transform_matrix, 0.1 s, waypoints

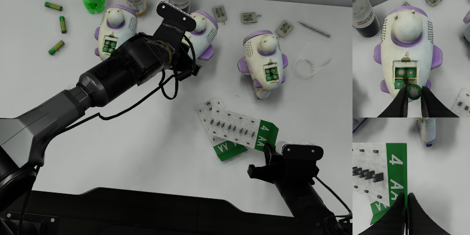R 245 -219 132, 70 25 -67, 14 -97 -21, 1. L 431 3 180, 51 -25 -82, -43 -90 1, 12. Camera 101 -30 863, 25 3 -97, 12 -99 0
right matrix: 0.701 0.143 0.699 0.245 -0.052 -0.967 0.250 -0.219 0.711 -0.212 -0.670 0.132; gripper: 0.001
left matrix: 0.743 -0.433 0.511 0.431 -0.353 -0.901 -0.251 0.003 0.569 0.006 -0.822 0.180; gripper: 0.012

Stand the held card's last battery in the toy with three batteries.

right matrix: 0.762 0.052 0.645 0.236 -0.135 -0.962 0.238 -0.255 0.633 -0.268 -0.726 0.121; gripper: 0.000
left matrix: 0.722 -0.445 0.530 0.436 -0.365 -0.895 -0.255 0.004 0.588 -0.009 -0.809 0.187; gripper: 0.000
